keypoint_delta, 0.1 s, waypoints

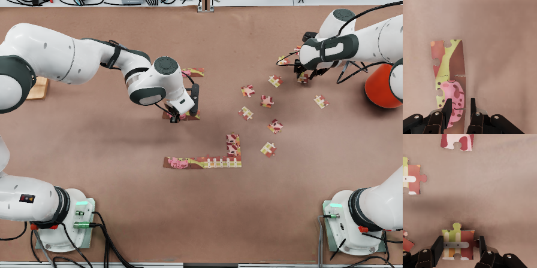R 439 1004 649, 0 100 0, 99 0 -15, 54. L -116 1008 462, 1 100 -2, -6 -2 -100, 30. Camera 1038, -1 94 35, 100 2 0

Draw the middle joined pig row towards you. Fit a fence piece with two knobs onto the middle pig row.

R500500500511501497489500502 L515493539499499496498500496
